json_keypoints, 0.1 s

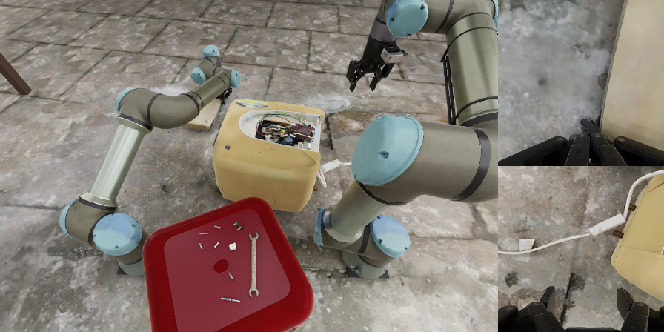R 451 -377 399, -1 0 -100, -17 99 0, 70. L 872 169 24, 8 -10 -99, -4 99 -10, 0. Camera -271 1 888, 61 1 -79, 1 -100 -1
{"right": {"points": [451.6, -377.2, 519.2, 458.2, -421.5, 399.1, 443.2, -332.5, 399.3]}, "left": {"points": [861.9, 180.6, 142.6, 871.3, 178.8, 22.5, 872.0, 158.8, 24.5]}}

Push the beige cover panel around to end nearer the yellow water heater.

{"right": {"points": [451.6, -377.0, 519.2, 458.1, -421.2, 399.1, 443.1, -332.3, 399.4]}, "left": {"points": [865.5, 193.1, 144.2, 875.8, 191.8, 24.3, 877.5, 172.0, 26.3]}}
